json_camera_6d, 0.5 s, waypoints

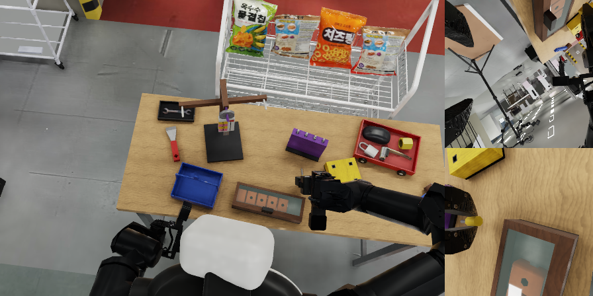R 278 108 1357, -4 -5 100, -100 0 -4, 14. L 42 331 1214, 96 26 11, 4 25 -97, 81. Camera 1328, 2 -39 -92
{"right": {"position": [0.278, 0.108, 1.357], "rotation": [-0.007, 0.999, 0.052, -0.999, -0.005, -0.038], "gripper": 0.014}, "left": {"position": [0.042, 0.331, 1.214], "rotation": [0.281, -0.932, -0.228, 0.042, 0.250, -0.967], "gripper": 0.081}}

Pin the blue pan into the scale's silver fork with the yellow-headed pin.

{"right": {"position": [0.174, 0.072, 1.298], "rotation": [-0.171, 0.981, 0.089, -0.906, -0.120, -0.407], "gripper": 0.000}, "left": {"position": [-0.060, 0.237, 1.265], "rotation": [0.620, -0.502, -0.602, -0.113, 0.703, -0.702], "gripper": 0.032}}
